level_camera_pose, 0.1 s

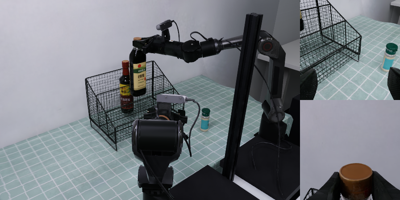R -46 347 1121, -86 1 52, 52 0 86, 32. L 63 530 891, 19 26 95, 98 -2 -19, 74. Camera 735, 0 48 88, 100 0 0
R489587530414501552552500586032 L516633473519526595598498481074

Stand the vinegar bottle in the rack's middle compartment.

R489585530415492552551508585000 L514633473517527595598499482074
